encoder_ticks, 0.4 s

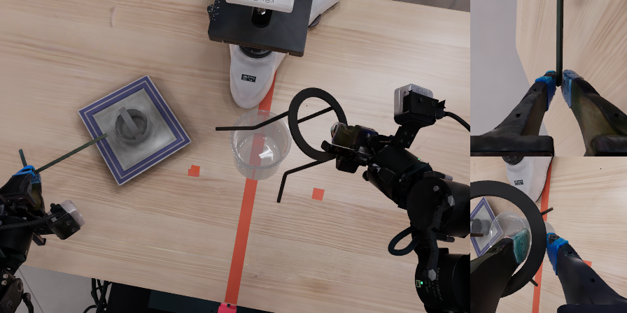R joints 10 30 -12 95 60 -10 -54, 346 -117 181, 56 46 -69, 8 -86 -50, 15. L joints 27 -35 5 70 38 23 -4, 234 342 76, 90 17 -41, -37 -22 -90, 5. Camera 130 -3 815, 24 4 -97, 17 -99 0
2158,2387,1913,3130,2726,1932,1435,15,2351,1646,2107,2841,2480,2310,2006,5

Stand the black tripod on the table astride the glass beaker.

2132,2379,1901,3117,2702,2022,1520,0,2292,1674,2140,2848,2520,2278,2059,0
